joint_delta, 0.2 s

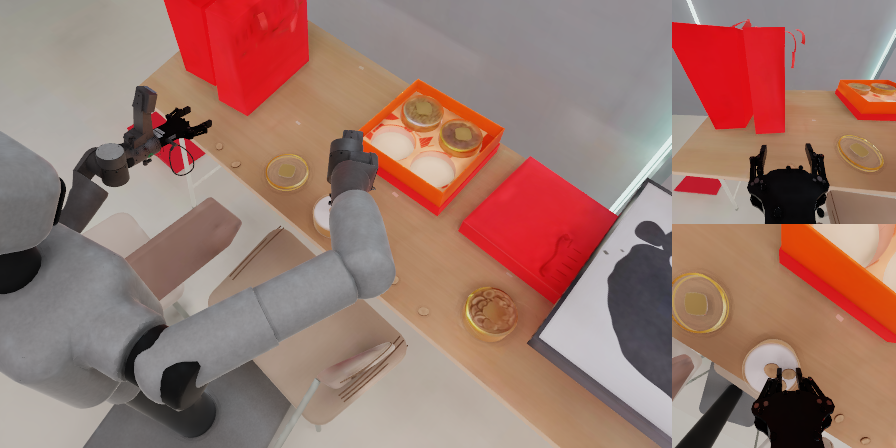R joints 93 34 -120 -69 118 51 -15, 545 -222 57, 19 8 -98, 34 -94 -1, 25. L joints 1 9 2 -103 -7 26 -6, 569 231 134, 96 -16 -25, -16 -99 1, 70. Camera -52 -515 1096, 45 25 -86, 47 -88 0

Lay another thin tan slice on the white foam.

R503497499503504498494494
